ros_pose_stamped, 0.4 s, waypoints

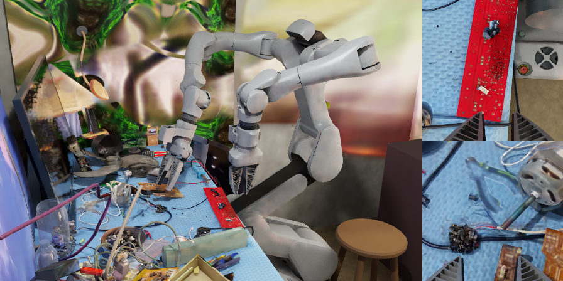R 588 94 77, 43 15 -89, 34 -94 0, 51. L 395 339 131, 1 -17 -98, -100 -4 0, 27. Camera 965 1626 817, -32 -88 -34, -94 34 0
right_pose: {position: {x: 0.5877, y: 0.0936, z: 0.0774}, orientation: {x: -0.958, y: -0.166, z: -0.229, w: 0.040}}
right_gripper: {position: 0.0510}
left_pose: {position: {x: 0.3954, y: 0.3388, z: 0.1308}, orientation: {x: 0.718, y: -0.690, z: 0.062, w: 0.061}}
left_gripper: {position: 0.0270}

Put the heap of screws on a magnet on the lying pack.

right_pose: {position: {x: 0.5923, y: 0.1373, z: 0.0769}, orientation: {x: -0.953, y: -0.180, z: -0.239, w: 0.045}}
right_gripper: {position: 0.0533}
left_pose: {position: {x: 0.3954, y: 0.3388, z: 0.1308}, orientation: {x: 0.718, y: -0.691, z: 0.062, w: 0.060}}
left_gripper: {position: 0.0275}
